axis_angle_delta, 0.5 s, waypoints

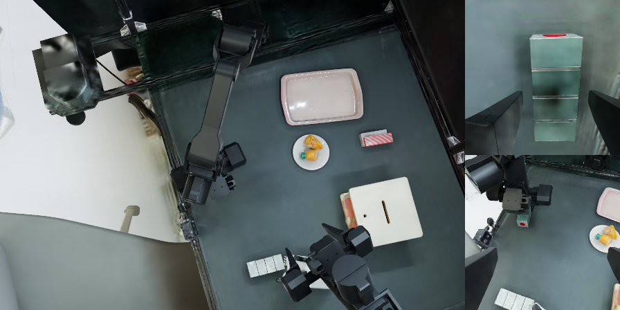R -89 -112 328, -20 73 -66, 97 24 -2, 86. L -229 133 51, 1 1 -100, -99 -10 -1, 51. Camera -243 -93 1324, 7 19 -98, 95 -32 0

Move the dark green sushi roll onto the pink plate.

right gripper: 8.6
left position: 0.0 0.0 -2.5; rotation: -0.89 0.35 -0.29 0.1; gripper: 5.1
